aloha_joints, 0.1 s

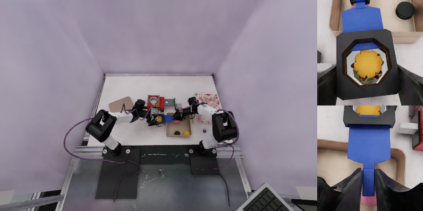R joints 13 90 45 -28 -63 -71, 237 -112 83, -7 89 -44, 100 7 -1, 16. L joints -33 92 37 16 52 32, 227 12 79, -3 -92 -38, -100 3 1, 79. Camera -164 14 945, 51 -1 -86, 0 -100 1
[-0.582, 1.613, 0.653, 0.282, 0.909, 0.555, 0.91, 0.233, 1.577, 0.785, -0.497, -1.096, -1.231, 0.18]

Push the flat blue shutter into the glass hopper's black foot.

[-0.582, 1.613, 0.653, 0.282, 0.909, 0.554, 0.73, 0.269, 1.573, 0.776, -0.419, -1.081, -1.158, 0.00]
